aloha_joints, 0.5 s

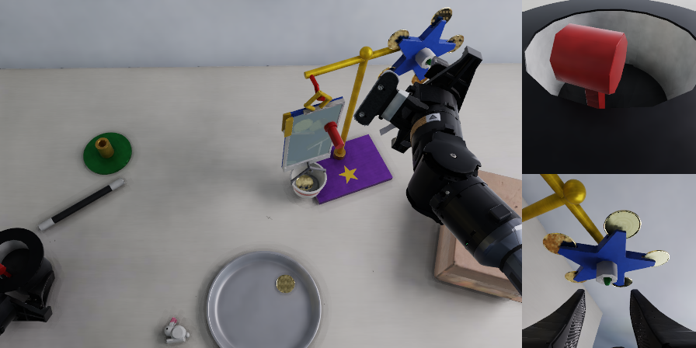R joints 21 85 -66 -73 37 13, 440 -225 331, 92 -19 -35, 27 -38 89, 38. L joints 75 126 -21 82 -62 11, 236 434 19, 87 -17 -47, -20 -98 -1, 74. Camera 2 -2 862, 47 2 -88, 2 -100 -1
[1.310, 2.205, -0.373, 1.431, -1.089, 0.184, 0.74, 0.374, 1.490, -1.160, -1.271, 0.643, 0.228, 0.39]

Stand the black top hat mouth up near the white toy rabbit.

[1.014, 2.017, -0.406, 1.534, -1.086, -0.077, 0.61, 0.374, 1.490, -1.160, -1.271, 0.643, 0.228, 0.39]
